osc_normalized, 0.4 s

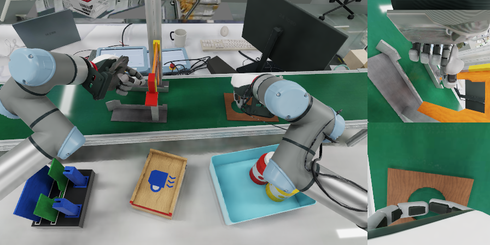R 690 -244 210, 0 8 -100, 100 9 1, 0, tips -24 112 197, -22 127 202, -33 93 138, -54 91 136, -77 93 132. L 720 100 277, -6 -92 -38, 86 15 -49, 0, tips 4 121 187, 7 137 191, 21 107 130, 41 110 127, 63 116 119. Camera 182 11 825, 56 -6 -83, -4 -100 5

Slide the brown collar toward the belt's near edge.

[0.096, 0.039, -0.002, -0.047, -0.020, 0.093, 1.00, 0.000, 0.000, 0.000, 0.000, 0.000, 0.000, 0.000, 0.000, 0.000, 0.000, 0.000, 0.000, 0.000, 0.000, 0.000, 0.000, 0.000, 0.000, 0.000, 0.000, 0.000, 1.00, 0.000, 0.000, 0.000, 0.000, 0.000, 0.000, 0.000, 0.000, 0.000, 0.000, 0.000, 0.000, 0.000, 0.000, 0.000]
